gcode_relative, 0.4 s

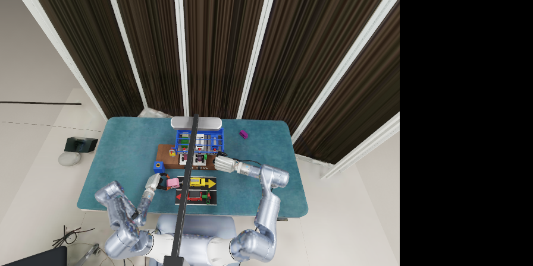R 466 -126 227, 61 7 -79, -11 99 0, 16, tips -19 100 102, -38 115 130, -34 77 77, -48 82 64, -65 80 58. L 364 177 57, 18 -79 -59, 98 21 0, 55, tips -4 90 126, 11 134 149, 13 82 72, 32 78 72, 49 80 66. Camera -93 -35 1273, 56 3 -82, 5 -100 0

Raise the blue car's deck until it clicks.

T1 G91 G1 X0.0 Y0.3 Z0.5 A0.1 B-0.1 C0.1 S33.2
T1 M100 (thumb) -1.6 -2.0 4.1
T1 M100 (index) -0.4 3.6 1.2
T2 G91 G1 X0.0 Y0.0 Z0.0 A0.0 B0.0 C0.0 S60.6
